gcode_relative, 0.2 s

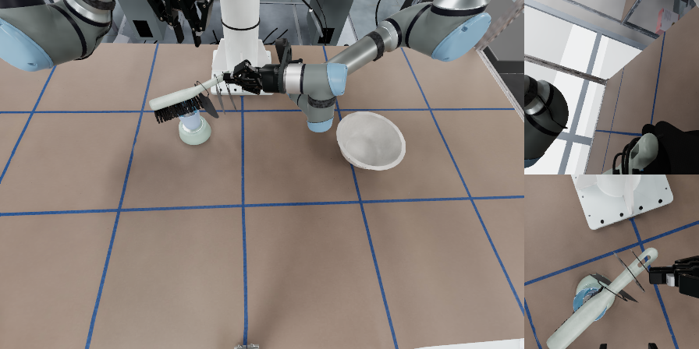R 309 -116 372, 0 0 -100, 34 94 0, 39. L 273 -39 228, -30 -92 -25, -21 32 -92, 14. Camera 803 5 703, -41 7 -91, 6 100 5

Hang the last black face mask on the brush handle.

T1 G91 G1 X0.0 Y0.0 Z0.0 A0.0 B0.0 C0.0 S39.7
T2 G91 G1 X3.9 Y10.7 Z2.8 A0.0 B0.0 C0.0 S19.5
